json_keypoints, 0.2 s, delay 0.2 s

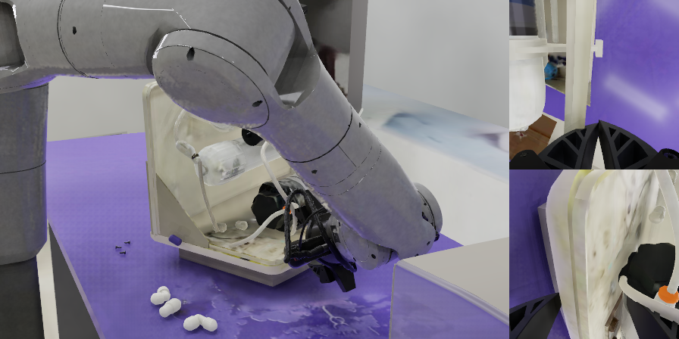R 407 -177 64, 7 88 -48, -19 48 86, 50. L 513 163 298, 13 7 -99, -49 87 0, 11. Camera -54 -954 468, 41 86 -31, 90 -43 1
{"right": {"points": [399.0, -282.0, 121.3, 413.8, -193.8, 33.9, 400.3, -160.0, 94.0]}, "left": {"points": [498.1, 154.5, 416.6, 505.7, 176.0, 297.8, 520.7, 149.4, 297.9]}}

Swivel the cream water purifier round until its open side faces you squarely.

{"right": {"points": [389.1, -280.2, 117.9, 402.5, -191.1, 32.0, 390.9, -159.2, 88.6]}, "left": {"points": [501.8, 150.7, 414.0, 511.0, 166.7, 295.1, 520.3, 149.1, 295.1]}}
